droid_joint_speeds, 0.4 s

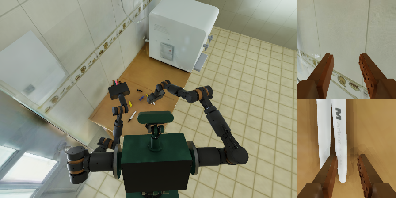R joints 36 111 101 46 -11 42 1, 528 -40 21, 15 9 -98, 46 -89 -1, 20. L joints 22 102 104 102 41 -68 -24, 592 260 248, 94 33 -11, -33 94 -1, 25. Camera -119 46 1204, 49 -3 -87, -5 -100 1

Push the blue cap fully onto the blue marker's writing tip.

[-0.03, 0.01, -0.01, -0.03, 0.00, 0.00, 0.00, 0.72, 0.00, 0.00, 0.00, 0.00, 0.00, 0.00, 0.00, 0.64]
